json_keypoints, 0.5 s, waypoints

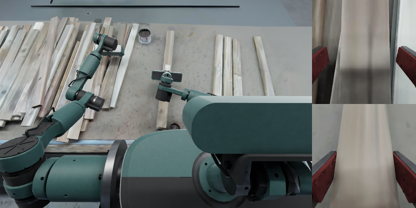R 555 40 58, 68 -7 -73, -11 -99 -1, 49. L 726 374 41, 50 -2 -87, -4 -100 1, 67. Camera -2 105 759, 45 0 -89, 0 -100 0
{"right": {"points": [473.1, 48.7, 145.8, 558.5, 74.6, 58.5, 551.0, 6.2, 58.0]}, "left": {"points": [665.8, 376.4, 144.8, 723.9, 330.2, 41.0, 727.1, 417.1, 40.5]}}

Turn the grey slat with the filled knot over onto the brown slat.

{"right": {"points": [472.4, 47.9, 138.8, 555.6, 53.8, 51.5, 552.8, 27.0, 51.2]}, "left": {"points": [668.1, 378.1, 139.6, 725.6, 330.7, 36.1, 729.5, 417.3, 34.9]}}
